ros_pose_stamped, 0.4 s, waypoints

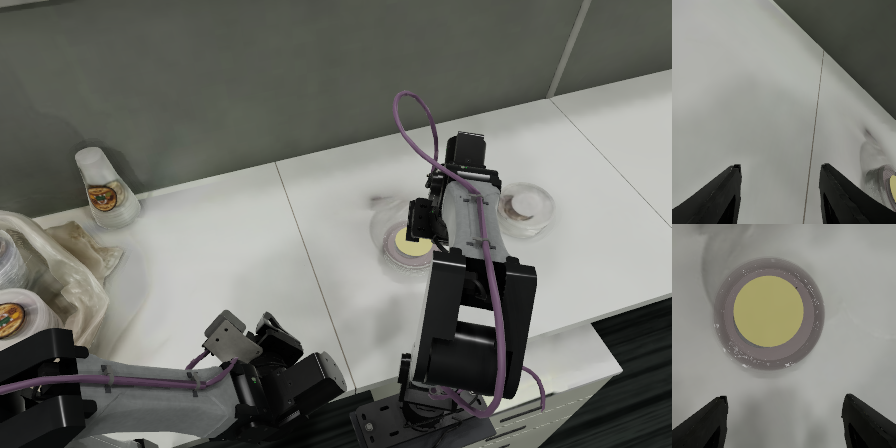R 246 -332 146, 39 -11 -91, -43 -90 -8, 60. L 174 -2 126, 92 -8 -39, 20 -75 63, 40. Camera -221 4 855, 60 -20 -78, -32 -95 0
right_pose: {position: {x: 0.2463, y: -0.3320, z: 0.1457}, orientation: {x: 0.952, y: -0.222, z: 0.209, w: 0.009}}
right_gripper: {position: 0.0597}
left_pose: {position: {x: 0.1741, y: -0.0016, z: 0.1260}, orientation: {x: 0.790, y: 0.271, z: 0.503, w: 0.224}}
left_gripper: {position: 0.0399}

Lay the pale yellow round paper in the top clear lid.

right_pose: {position: {x: 0.2412, y: -0.3308, z: 0.1531}, orientation: {x: 0.953, y: -0.223, z: 0.206, w: 0.014}}
right_gripper: {position: 0.0601}
left_pose: {position: {x: 0.1742, y: -0.0011, z: 0.1261}, orientation: {x: 0.790, y: 0.268, z: 0.501, w: 0.228}}
left_gripper: {position: 0.0404}
